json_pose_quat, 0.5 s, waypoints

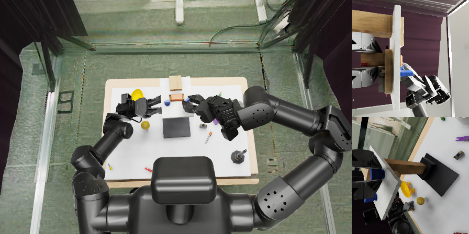R 414 -49 359, 53 44 -72, -63 77 1, 24. L 443 5 288, 5 -94 34, -100 -5 1, 28. Camera 3 16 1334, 34 -1 -94, -2 -100 1
{"right": {"position": [0.414, -0.049, 0.359], "rotation": [0.350, -0.311, 0.874, 0.129], "gripper": 0.024}, "left": {"position": [0.443, 0.005, 0.288], "rotation": [0.567, 0.418, -0.394, 0.590], "gripper": 0.028}}

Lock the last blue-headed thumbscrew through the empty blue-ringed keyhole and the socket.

{"right": {"position": [0.413, -0.047, 0.357], "rotation": [0.367, -0.144, 0.917, 0.062], "gripper": 0.011}, "left": {"rotation": [0.564, 0.415, -0.398, 0.592], "gripper": 0.014}}
